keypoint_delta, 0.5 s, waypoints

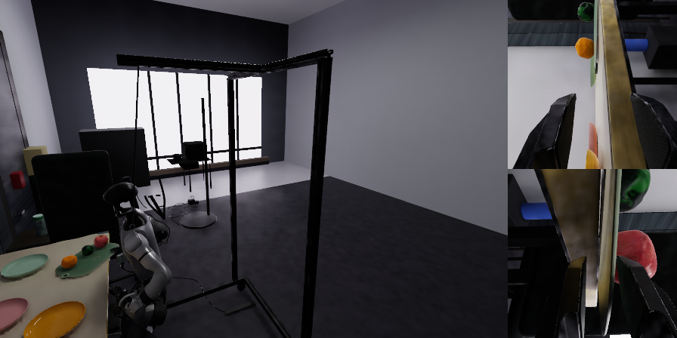R -831 850 1294, -100 1 -3, -1 -100 1, 21. L -632 843 965, -79 0 62, 0 100 1, 40. Camera 850, 0 26 97, 100 0 0

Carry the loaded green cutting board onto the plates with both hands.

R500498501500478504500521503 L500500500500496500500505500
